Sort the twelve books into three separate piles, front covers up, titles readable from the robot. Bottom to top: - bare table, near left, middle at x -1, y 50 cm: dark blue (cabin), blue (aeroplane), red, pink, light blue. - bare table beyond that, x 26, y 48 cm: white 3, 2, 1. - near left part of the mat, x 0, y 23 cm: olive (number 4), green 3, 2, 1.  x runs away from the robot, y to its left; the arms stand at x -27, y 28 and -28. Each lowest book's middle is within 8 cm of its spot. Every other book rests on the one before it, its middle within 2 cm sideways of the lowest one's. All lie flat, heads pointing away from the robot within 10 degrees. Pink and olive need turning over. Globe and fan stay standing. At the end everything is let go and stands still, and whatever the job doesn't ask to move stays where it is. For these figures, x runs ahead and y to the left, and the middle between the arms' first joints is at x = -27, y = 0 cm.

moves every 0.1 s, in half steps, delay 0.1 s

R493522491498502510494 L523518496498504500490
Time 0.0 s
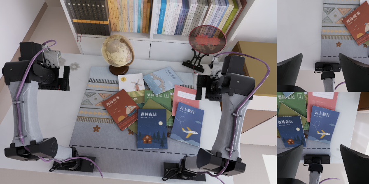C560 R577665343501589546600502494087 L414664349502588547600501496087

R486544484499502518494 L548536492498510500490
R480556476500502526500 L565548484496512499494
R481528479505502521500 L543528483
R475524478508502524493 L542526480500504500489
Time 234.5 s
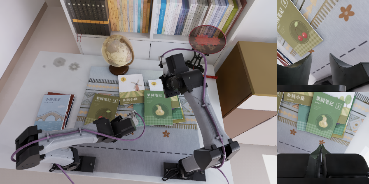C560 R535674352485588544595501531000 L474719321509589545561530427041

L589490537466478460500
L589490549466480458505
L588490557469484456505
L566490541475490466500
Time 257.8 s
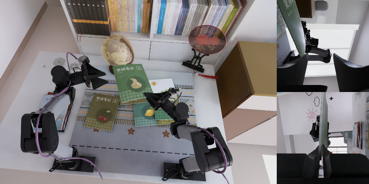C560 R510683357430488570477597494004 L466661364596493528493400501059

L498496502
hold
hold
R472506487495506495497 L507494509505500507500
R445510477489512490497 L514486516510500512500
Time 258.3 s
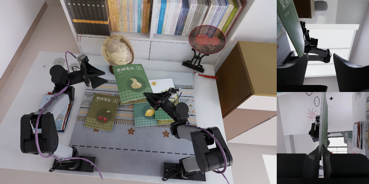C560 R509683357429490570478597491004 L466661365596495529493400506059

R445508475494514489497 L516482515522500514500
R456518485494522487497 L524480516536500518495
R457540491490530484497 L531486519537500520495
R464544496488530486497 L531492521537500520500
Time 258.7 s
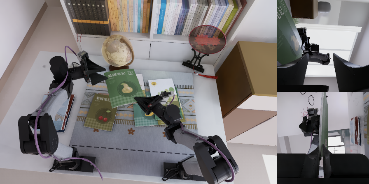C560 R496685350430498571484598487004 L467658368596501528500400503055

R465548500490530486497 L532496528539498523495
R465552506488530486497 L533504536537498524495
R460558508488530486497 L536508540537500524500
R452568510485528483497 L535518546536500526495
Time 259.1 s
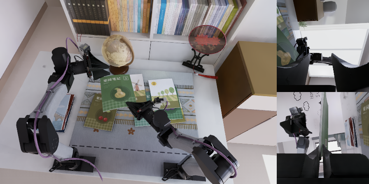C560 R487690346435505576489598484004 L471653371596506529510401489050

R449568512486528486497 L537524549536500530495
R452560510488526488497 L537524547536500530500
R452562506487526490497 L537522547538500530495
R451560502487524492497 L537524547538500530495
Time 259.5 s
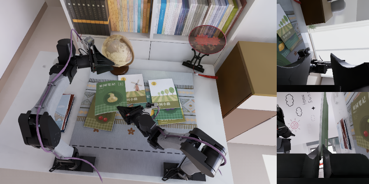C560 R476698344441513580495598480004 L475653375594515530522405477044

R451562500487524492497 L535528546534500530500
R452564496487522492497 L533534544531500531495
R455564493489522492497 L534536542529498533495
R459562489489520494497 L532534542527500531500
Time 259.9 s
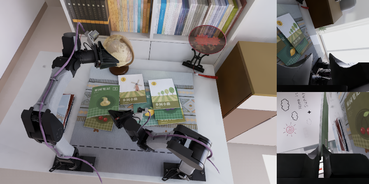C560 R465705341446519582498597476004 L480653379592523533535413464037

R476552496491518494497 L525532534522500524500
R486548498492518497497 L519536532519500521494
R488544498494516497497 L518538525513500520494
R487548494493514495497 L520536524511500520500
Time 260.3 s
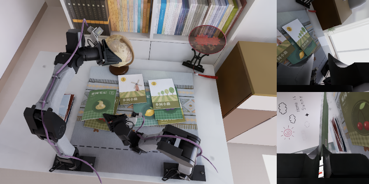C560 R459709338450522584498596474004 L481654382589529536543421456031

R489546492493512493497 L521534522509502518500
R495542495495512495497 L519534521508502515500
R496538497497512495497 L519534521506502513500
R498540500495512495497 L519534519506502511500
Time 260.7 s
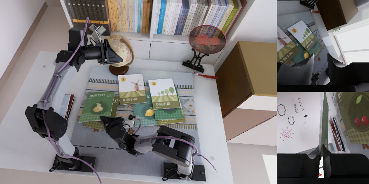C560 R456711336452524584498596472004 L482654384587532538548426453031

R498540500495510495497 L519534517504502511500
R498540498495510495497 L518534515504502511500
R500540498497510493497 L518532515502502511500
R504538501497508493497 L516532513501502508500
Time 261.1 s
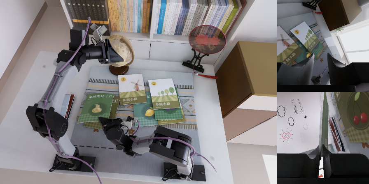C560 R454713335453524585498596471004 L483655384586534539551429451031

R508536503497508493497 L516532513501502508500
R511534506497508493497 L516532511499502506500
R510532504497508493497 L516530511499504506500
R510534504497508493497 L513526508
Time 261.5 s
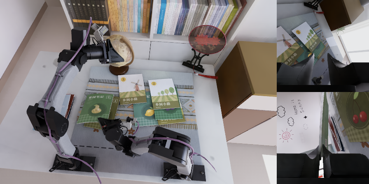C560 R453713335453525585498596471004 L484657385585535539552430451031

R510532504497508495497 L507518507
R510528504499506496497 L502504500
R508516503
R504508501
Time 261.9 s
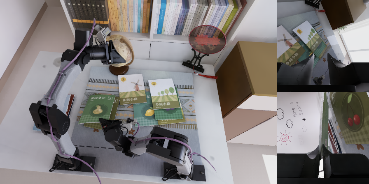C560 R454717335456527586499595470004 L485659386585537538552431450031

R502504498
R502502498
hold
hold
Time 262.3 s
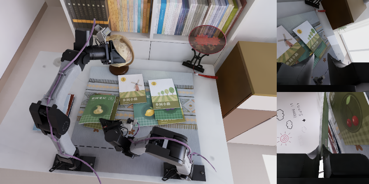C560 R455717335457526586499595470004 L485659386585537538552431450031

R502528500 L508502501508498511495
R504554503 L513508506516496525495
R508572501497500493497 L513514508524496536492
R512574498495500491497 L506524515527492543495
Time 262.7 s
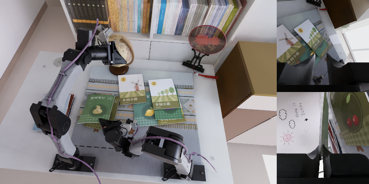C560 R453722336456525586497596471004 L487659384582542539558438447024

R511554496497498491514 L493540517527490547492
R513552492496498487509 L486546514524488549494
R511554492490496476514 L475550502522486552491
R510552491485492469506 L467550491520486552494
